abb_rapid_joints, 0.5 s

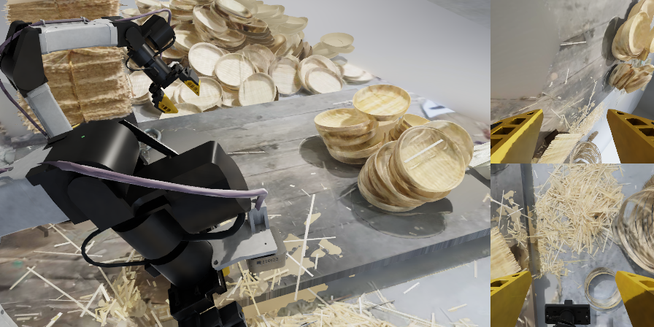R joints -13 77 98 -84 -7 -10, 273 -352 303, 47 2 -88, -1 -100 -3, 94. L joints 27 76 69 -54 26 -57, 313 390 208, 59 -19 -78, 77 -15 62, 74. Camera 210 -687 738, 20 80 -57, 97 -24 0
T_ROB_R: MoveAbsJ [-12.8,77.1,98.1,-84.3,-6.5,-10.0], vmax, fine, tool0;
T_ROB_R: g_MoveTo 93.9;
T_ROB_L: MoveAbsJ [27.2,75.8,68.9,-54.0,26.4,-57.0], vmax, fine, tool0;
T_ROB_L: g_MoveTo 73.9;

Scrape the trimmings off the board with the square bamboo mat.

T_ROB_R: g_MoveTo 94.0;
T_ROB_L: MoveAbsJ [27.4,74.6,70.3,-54.6,24.9,-56.9], vmax, fine, tool0;
T_ROB_L: g_MoveTo 74.4;
